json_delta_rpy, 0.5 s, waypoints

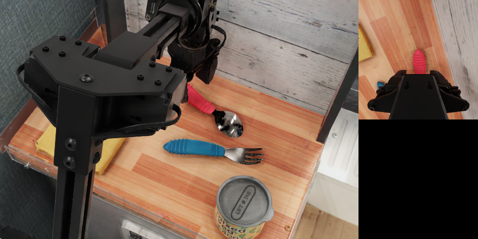R 375 55 41, -1 1 -100, 95 -31 -1, 39. Camera -7 -125 609, 48 25 -84, 46 -89 0

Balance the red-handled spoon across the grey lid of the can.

{"arm": {"position": {"x": 2.0, "y": -2.5, "z": -10.6}, "rotation": {"roll": -0.9, "pitch": 0.5, "yaw": 0.8}, "grip": 0.78}}
